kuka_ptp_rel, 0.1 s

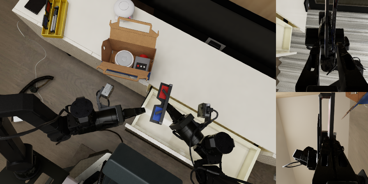R joints 32 105 -49 -68 44 79, 383 6 241, 33 94 5, -10 8 -99, 5. L joints -47 89 -22 -80 -1 -71, 329 57 252, 68 -72 -13, 11 -7 99, 23. Camera 277 43 869, 15 9 -98, 51 -86 0

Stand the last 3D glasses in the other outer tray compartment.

R: GRIP(0.0)
L: PTP_REL {A1 0.47, A2 1.66, A3 -0.56, A4 -1.73, A5 -0.74, A6 -0.11}
L: GRIP(24.0)
